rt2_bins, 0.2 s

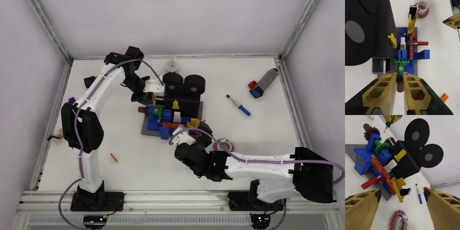R 229 -63 160, 92 11 -38, 36 -64 68, 79. L 360 89 178, -5 -49 -87, -99 14 -2, 12. Camera -159 -4 966, 49 2 -87, 0 -100 -2

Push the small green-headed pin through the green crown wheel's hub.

0 124 149 120 113 119 130 36 129 126 122 129 126 126 255
